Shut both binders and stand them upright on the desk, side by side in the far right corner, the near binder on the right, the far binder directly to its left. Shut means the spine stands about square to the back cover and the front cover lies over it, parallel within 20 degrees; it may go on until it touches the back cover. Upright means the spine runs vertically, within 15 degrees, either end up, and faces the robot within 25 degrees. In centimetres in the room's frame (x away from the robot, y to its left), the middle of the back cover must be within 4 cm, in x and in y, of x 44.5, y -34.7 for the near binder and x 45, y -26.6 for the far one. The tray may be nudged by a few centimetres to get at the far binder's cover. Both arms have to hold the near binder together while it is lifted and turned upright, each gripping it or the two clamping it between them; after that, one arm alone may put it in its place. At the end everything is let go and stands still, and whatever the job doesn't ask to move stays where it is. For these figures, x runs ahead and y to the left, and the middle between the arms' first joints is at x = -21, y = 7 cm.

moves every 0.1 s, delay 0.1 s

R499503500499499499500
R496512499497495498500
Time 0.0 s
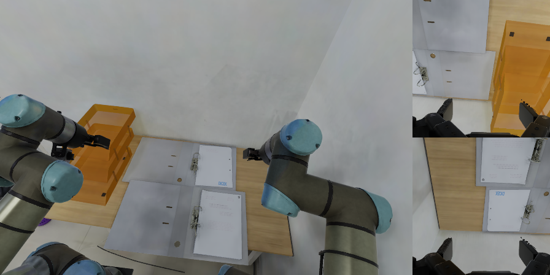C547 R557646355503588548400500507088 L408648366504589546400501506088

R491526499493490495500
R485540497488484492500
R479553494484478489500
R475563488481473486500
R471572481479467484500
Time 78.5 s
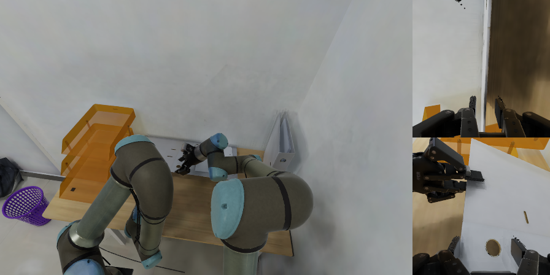C547 R473722398436576512513496599070 L439726400488531594496595469028

R501498503 L499503506
R501498503 L499501503
R501498503 L500500501500500500492
R501498503 L500500501500500500492
R501498503 L500500500500500499492
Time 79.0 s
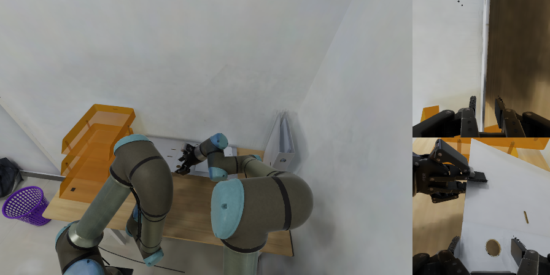C547 R473722398436576512513496599070 L438727402488531594496595469021

R501498503
R501498503
R501498503
R501498503
R501498503
R501498503
R501498503
R501498502 L500500500500500500492
R501498502 L500500500500500500492
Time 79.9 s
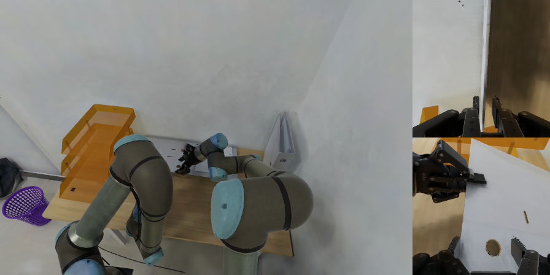C547 R473722398436576512513496599070 L438727402489531594496595468020

R501498499 L500500500500500500480
R501498497 L500500500500500500487
R501495493 L500500500500500500488
R500493492
R502476488 L501489497497501504500
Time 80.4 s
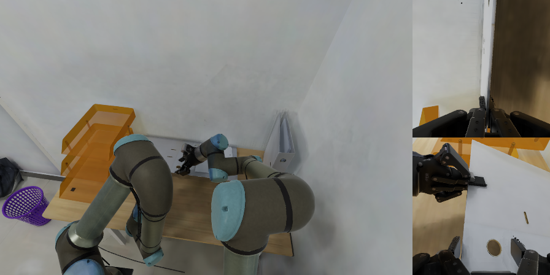C547 R473721396436576513513495599070 L438727402489531594496595468004

R503462486 L502479494495502507500
R506447483 L504468486494505513496
R507445483 L506467481495507518496
R507443484 L509466478496509521496
R507445484 L511468480496509521496
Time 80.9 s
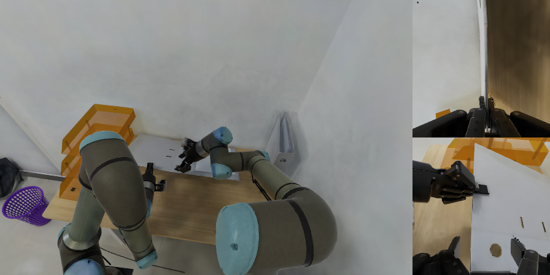C547 R475700389436576512513495599070 L440714396489535593474589463005

R507447485 L512470481496510520496
R507448485 L512470481497510520496
R506451486 L514471482497511520496
R505453486 L516472483497511520496
R503470492 L510483489498507513496
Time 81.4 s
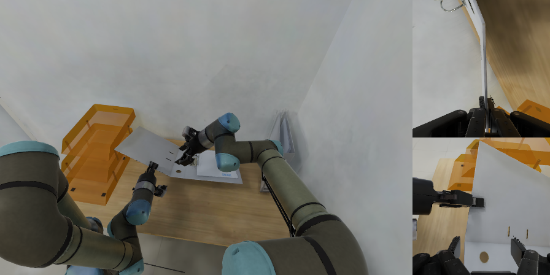C547 R478678382436576512513495599070 L446701387492537593441573466005

R501486497 L505493495499503505496
hold
hold
hold
hold
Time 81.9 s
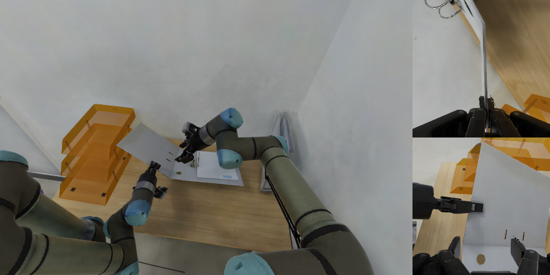C547 R479674381436576512513495599070 L447699386493537592437570467004

R510485496503498496500
R520470491506496492500
R531453486510493487500
R533449484511493485500
R536445484512492484500
R536446483512492485500
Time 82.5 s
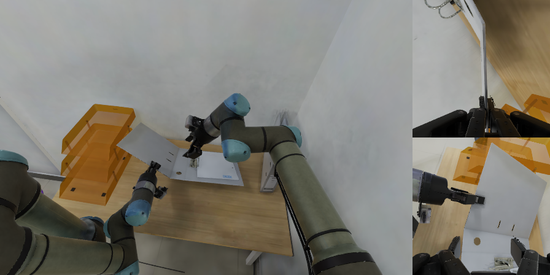C547 R491656375450585518502480598070 L447699386493537592437570467004

R536445484512492485500
R535445483512492485500
R536445484512493484500
R536446483512492484500
R536445483512493484500
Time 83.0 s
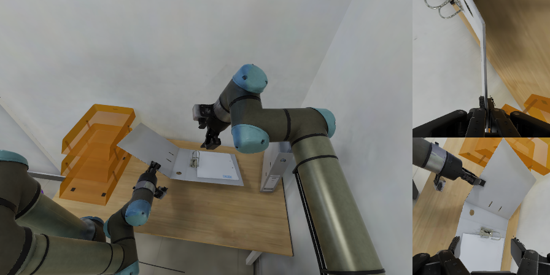C547 R507631368469590529483464592070 L447699386493537592437570467004

R536445483511492485500
R536445483511493485500
R536445484511492485500
R535445483512492484500
R536445484512492484500
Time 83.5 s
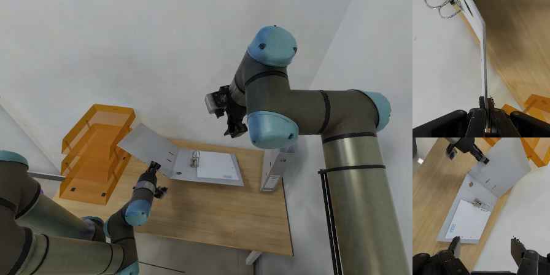C547 R523605360487589543462456581070 L447699386493537592437570467004

R536445483512492484500
R536444483512493485500
R535445483512492485500
R535445483511493485500
R536445484511492484500
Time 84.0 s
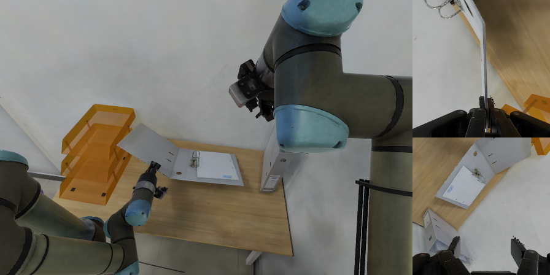C547 R539580353502581558441454566070 L447699386493537592437570467004

R536444483511493484500
R535445483512492484500
R534445483512492485500
R524461488508494489500
R515477493505497494500
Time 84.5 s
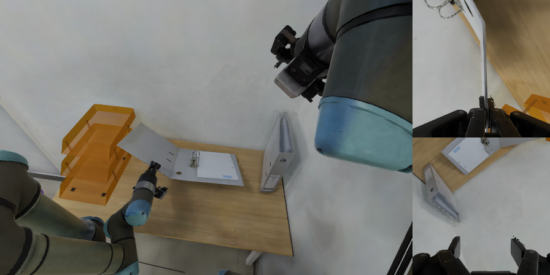C547 R554555345512568572424460551070 L447699386493537592437570467004

R504494497
R502497499
R499500500
hold
hold
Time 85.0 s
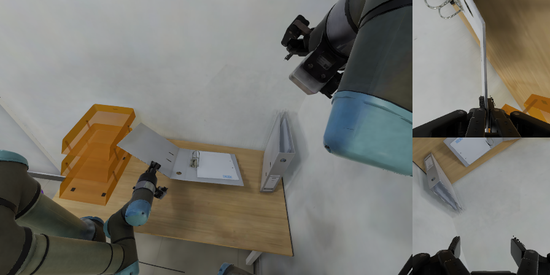C547 R555554345513567573423461550070 L447699386493537592437570467004

hold
L506491495499504508496
L513482490498508515496
L518475487497512519496
L519477488497512519496
L520481488498513519496
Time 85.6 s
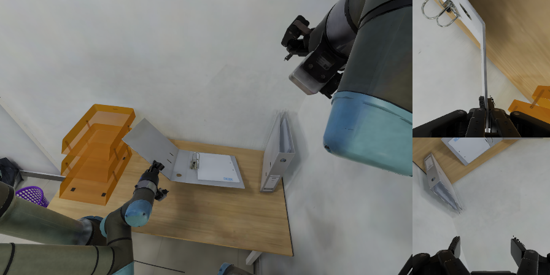C547 R555554345513567573423461550070 L452692382496539592420554473005

L522483488498513519496
L518488489499511515496
L515491490500509512496
L512494491501508511495
L510495493501506509496
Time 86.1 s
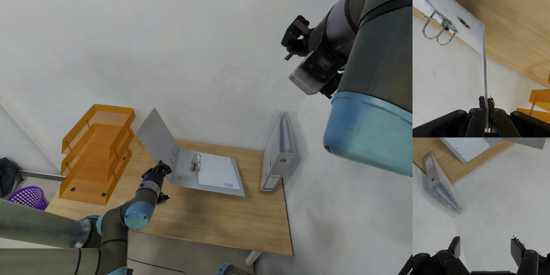C547 R555554345513567573423461550070 L460687377502539592407533488005

L510496493501506509496
L511497492501507509496
L513497490501508511496
L510498492501506508496
L511498493501506509496
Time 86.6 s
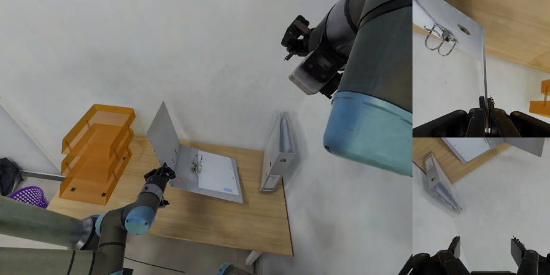C547 R555554345513567573423461550070 L465686373506539592402519498005

L512498493501507510496
L514498492501509512496
L510498494501506507496
L510499495501507508496
L511500495501507510496
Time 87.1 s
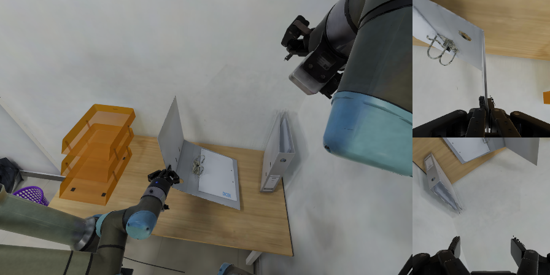C547 R555554345513567573423461550070 L470685370510538592401506509005

L514501494502509513496
L515502493502509512496
L516501493502510513496
L514502494501509512496
L514503495501509513496
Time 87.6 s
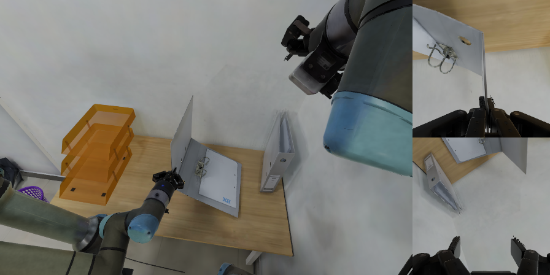C547 R555554345513567573423461550070 L477685367516538591404485523005

L514503494501510513496
L513503494502509512496
L513502494502509512496
L514503495503510514496
L513502496502509513496
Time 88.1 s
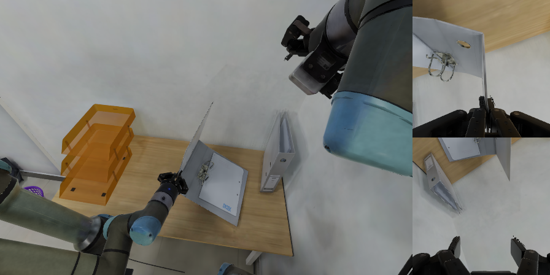C547 R555554345513567573423461550070 L482686365522539590413466536005

L513501496502509512496
L513500495502509513496
L513501495503509512496
L513502495503509512496
L513503494503509512496
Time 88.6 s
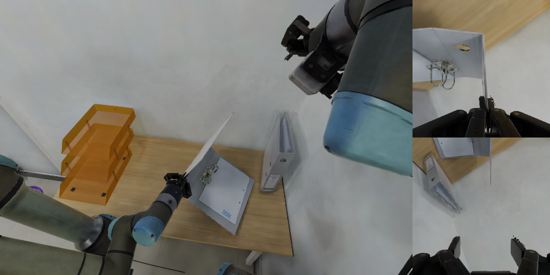C547 R555554345513567573423461550070 L488686363527539588427449545005

L511504494502509512496
L511503493503508512496
L511505493503509513496
L511505493503508513496
L511505493503508512496
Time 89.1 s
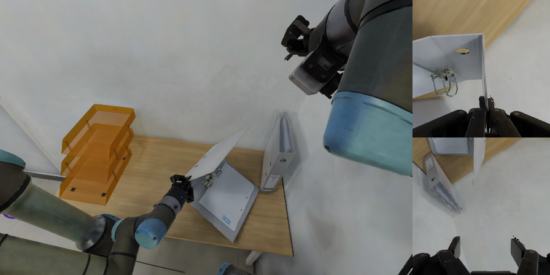C547 R555554345513567573423461550070 L493688360531541586446433551005

L512505491503509513496
L511506492503509512496
L510507492502508512496
L510508492503508513496
L509508491503508513496
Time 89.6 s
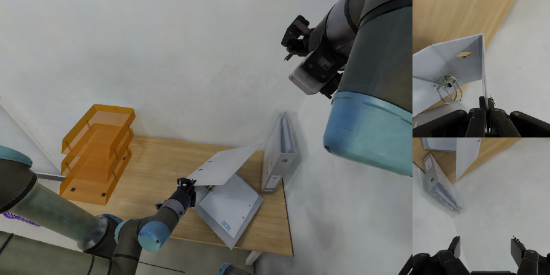C547 R555554345513567573423461550070 L498691356533543584467422553004

L509508491503509513496
L508509491502509513496
L508509492502508513496
L508509492502508513496
L508509491502508514496
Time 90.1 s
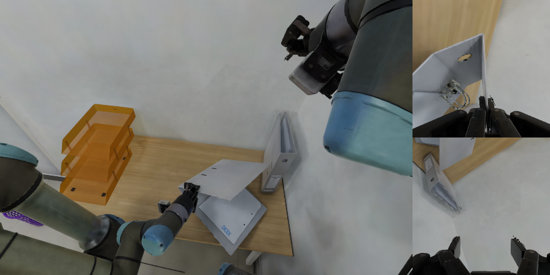C547 R555554345513567573423461550070 L502695352535547581490416553005

L507509492502508513496
L506509492502508513495
L506510492502509514495
L505509492502508513495
L504510492502508513495
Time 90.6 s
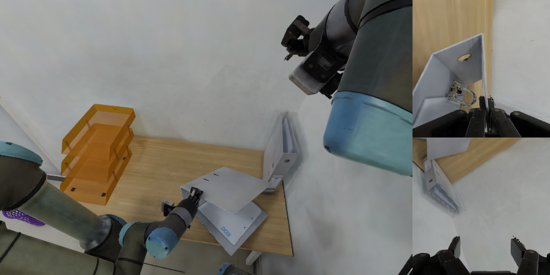C547 R555554345513567573423461550070 L505699349535551578516414549005

L503511491502508514495
L503511492501508513495
L503507492500507512493
L502506492498507513493
L501487495491503507492
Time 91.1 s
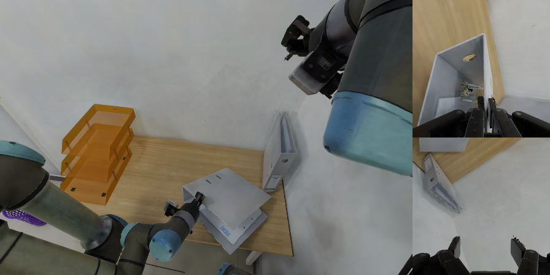C547 R555554345513567573423461550070 L506702345533557575537419545010

L499470500485499500491
L499456505480495495490
L499458505478496497491
L501461505477496499491
L500465505477497500492
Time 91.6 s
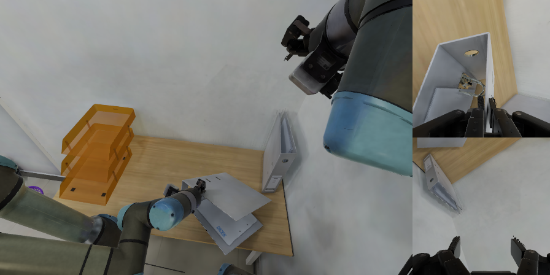C547 R555554345513567573423461550070 L506686346531577556535436568009

L501470505477498501492
L501473505477498502492
L501485502486499501492
L500494501494499501491
hold
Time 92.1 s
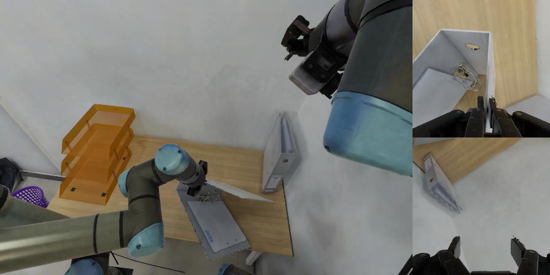C547 R555554345513567573423461550070 L507676348529589535533457584009

hold
hold
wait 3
L501495501491500501491
L501489502483500502491
L503483505477500502490
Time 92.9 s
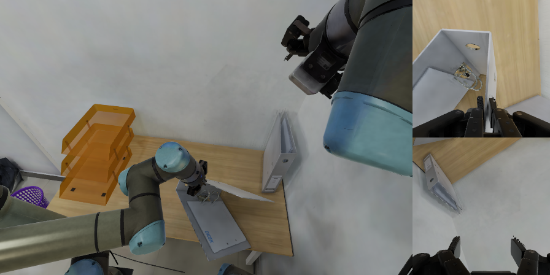C547 R555554345513567573423461550070 L507674348527593526534466588011

L503484506478500502490
L502472517482494501490
L501462526486489501490
L500463526492488501490
L501474519495492500493
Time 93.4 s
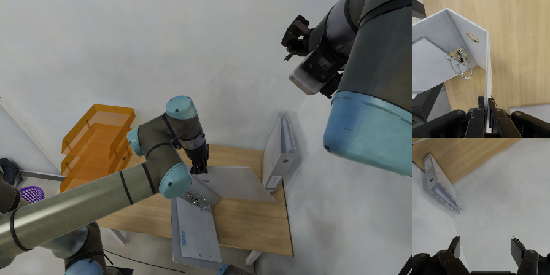C547 R555554345513567573423461550070 L508661356524597503525491596005

L500488509498496500500
L500494504
hold
hold
hold
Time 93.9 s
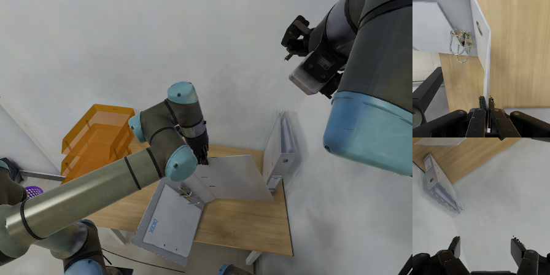C547 R555554345513567573423461550070 L508659358523597502522493597004

L498500501500496501496
L497500502500492502496
L494501503501485504496
L492501504501481505496
L490502506500478507496
L490503507499478507496
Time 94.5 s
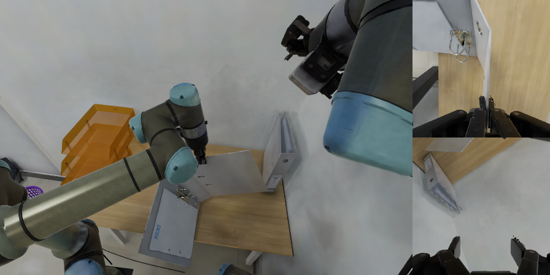C547 R555554345513567573423461550070 L505659360516598507499493600004

L490503507499479507496
L490503507499479506496
L489503508499479506496
L489503509498479506496
L488504510498480506496
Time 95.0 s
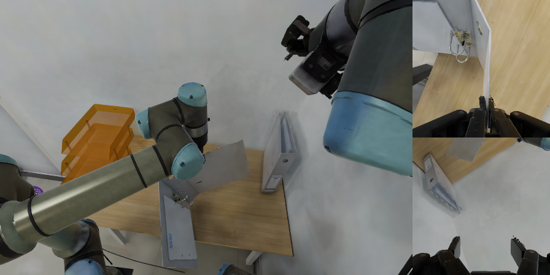C547 R555554345513567573423461550070 L500661363503600508466493594004

L488504511497481506496
L492503507498488504496
L492503507498488504496
L491504508498487504496
L492504508498488503496
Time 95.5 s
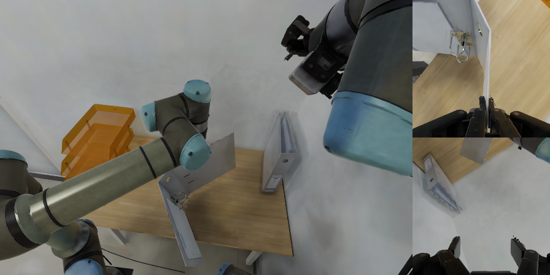C547 R555554345513567573423461550070 L495662367493600504445493583004

L492504508498489503496
L491504507497489503496
L491504507497489504496
L491504507497490503496
L491505508497489503496
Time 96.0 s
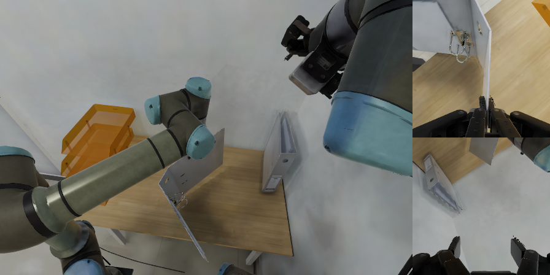C547 R555554345513567573423461550070 L492664370488599499433493574004

L491505508497490503496
L492505508497491502496
L491505509497491502496
L490506510496491502496
L490505509496492502496
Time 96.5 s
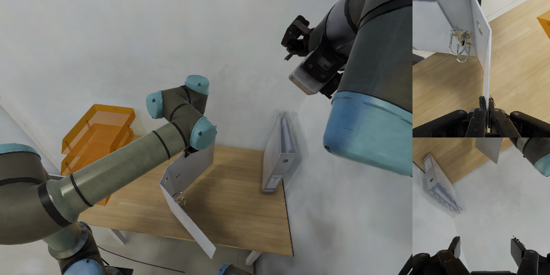C547 R555554345513567573423461550070 L487666374485598491422494562004

L490505508497494501496
L491504507497494501496
L492504507497495500496
L493504506497496500496
L493504505498497500496
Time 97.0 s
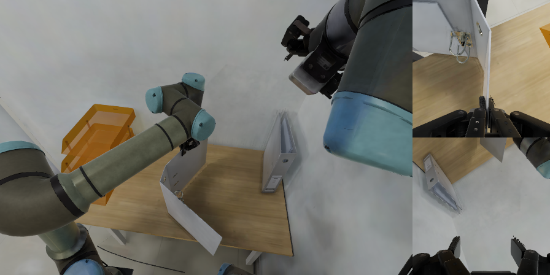C547 R555554345513567573423461550070 L483668377485598485417496555004

L494503505498497500496
L494503505498497500496
L495502504498497500496
L496502503
L496502503499498500496
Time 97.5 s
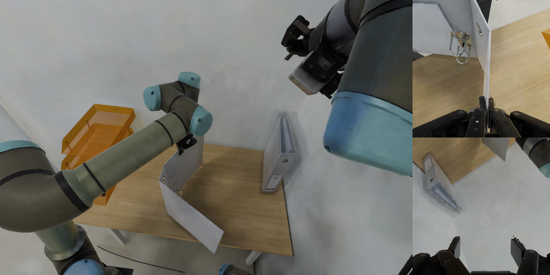C547 R555554345513567573423461550070 L481670379485597481415497552004

L496502503
L496502502499498499496
L497501501
L497501501
L497501501500499500496
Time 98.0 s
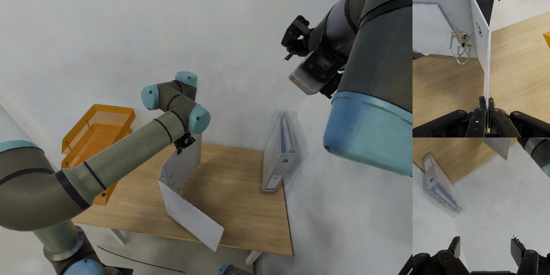C547 R555554345513567573423461550070 L479670379486597480414498550004

L497501501
L497501501499498500496
L497501500
L497501501
L498501501
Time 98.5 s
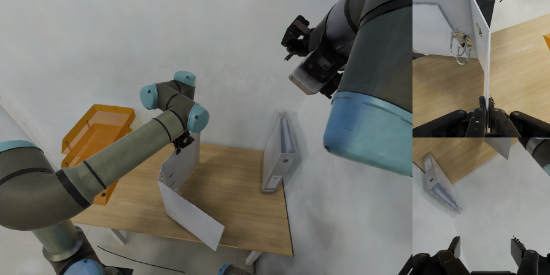C547 R555554345513567573423461550070 L478671380487597479413499549004

L497501501500499500496
L497501501
L497501501499498500496
L497501500
L497501500
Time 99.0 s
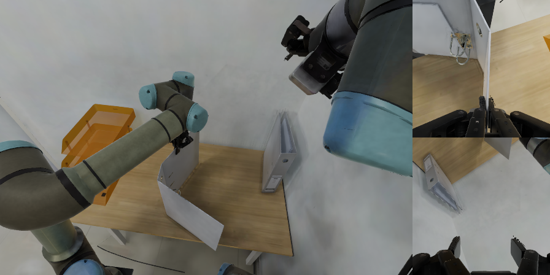C547 R555554345513567573423461550070 L477671380487597478412499547004

hold
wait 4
R502503497499501500500
R508511489497504501500
R515523478493508502500
R520535466490512503500
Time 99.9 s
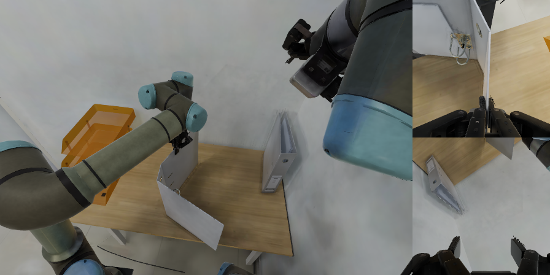C547 R558557341515570570425462554070 L476671380487597478412499547004

R521546454487515505500
R519556444485519507500
R511565437483522510500
R500572433482524513500
R487576432482525516500
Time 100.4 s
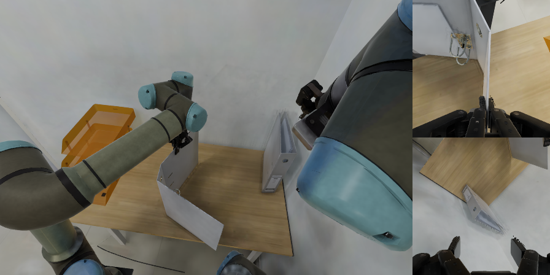C547 R564584316522587545451470582070 L476671380487597478412499547004

R473580437483526518500
R459581445484527520500
R448582457486528521500
R439579474489528523500
R434576490492527524500
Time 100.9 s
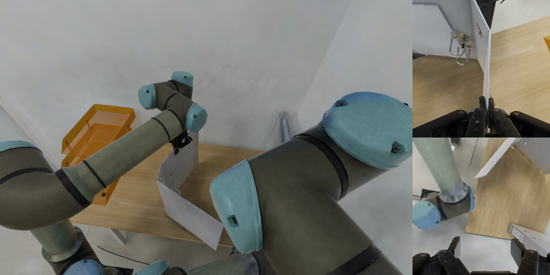C547 R544621293504599516498484599070 L476671380487597478412499547004

R435570505494526524500
R439564520496525522500
R447556530498523521500
R456549537500521519500
R465540538502518516500
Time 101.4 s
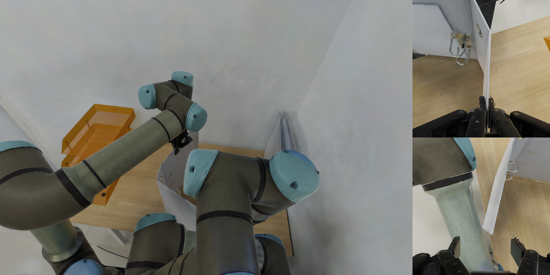C547 R518649301474595515539496592070 L476671380487597478412499547004

R475532536502514513500
R483523529502511509500
R492514519501506506500
R496506508501503502500
R500501502
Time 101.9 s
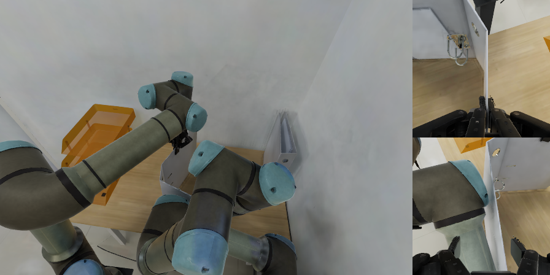C547 R511659313464591522553500585070 L476671380487597478412499547004

hold
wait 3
R501500499
R503499493499499499500
R507498485499498499500
R511496478498497498500
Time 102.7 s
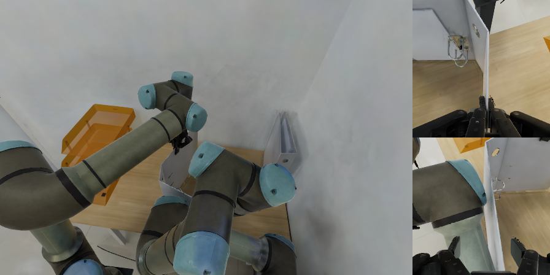C547 R512659311465591521553500585070 L476671380487597478412499547004

R516496474499496497500
R521495472499495496500
R525495472499494495500
R529495476499493495500
R531496481500492495500
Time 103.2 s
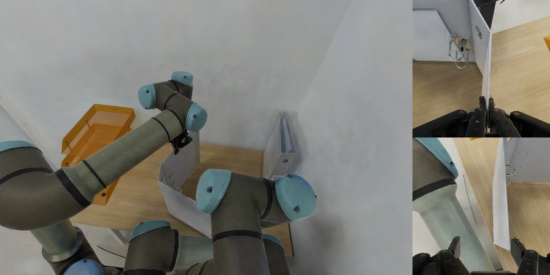C547 R521657298470594517545499589070 L476671380487597478412499547004

R532497488501492496500
R530497496502492496500
R526499505503492496500
R521500513505491497500
R513501520505491498500
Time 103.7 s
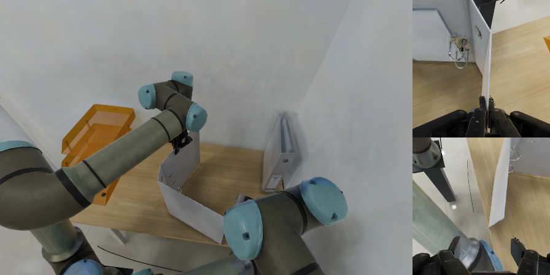C547 R534656297474595517533492594070 L476671380487597478412499547004

R505502525505490499500
R496503527504490500500
R484504531504489501500
R473505532506490503500
R472505524505491503500
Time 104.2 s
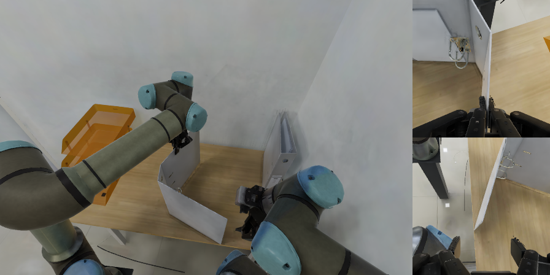C547 R532657309470593521519484597070 L476671380487597478412499547004

R470505518503492504500
R469505515503492504500
R470504510502494504500
R474504507502495503500
R480503504501496503500
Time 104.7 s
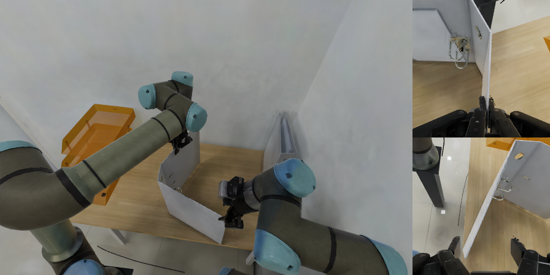C547 R519659316463590522509480598070 L476671380487597478412499547004

R487502502501497502500
R494500501
hold
hold
hold
